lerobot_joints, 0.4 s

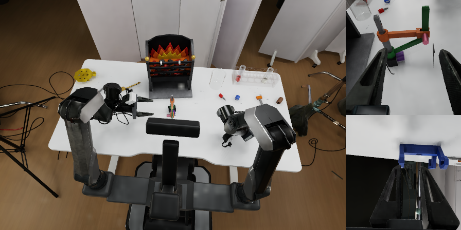R joints 23 110 -40 18 -48 -96, 275 -350 58, 34 -68 -66, 89 45 0, 21. L joints -10 117 -30 -56 -68 35, 310 122 136, 16 -97 -19, -98 -13 -14, 60. Camera -163 -15 902, 50 3 -87, 8 -100 1
{"right_j1.pos": 22.8, "right_j2.pos": 109.7, "right_j3.pos": -40.4, "right_j4.pos": 17.5, "right_j5.pos": -47.7, "right_j6.pos": -96.2, "right_grip.pos": 23, "left_j1.pos": -10.1, "left_j2.pos": 116.6, "left_j3.pos": -30.1, "left_j4.pos": -56.4, "left_j5.pos": -68.2, "left_j6.pos": 35.2, "left_grip.pos": 64}

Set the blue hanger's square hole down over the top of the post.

{"right_j1.pos": 18.1, "right_j2.pos": 110.0, "right_j3.pos": -40.1, "right_j4.pos": 15.2, "right_j5.pos": -48.4, "right_j6.pos": -98.0, "right_grip.pos": 23, "left_j1.pos": -10.1, "left_j2.pos": 116.6, "left_j3.pos": -30.1, "left_j4.pos": -56.4, "left_j5.pos": -68.2, "left_j6.pos": 35.2, "left_grip.pos": 64}
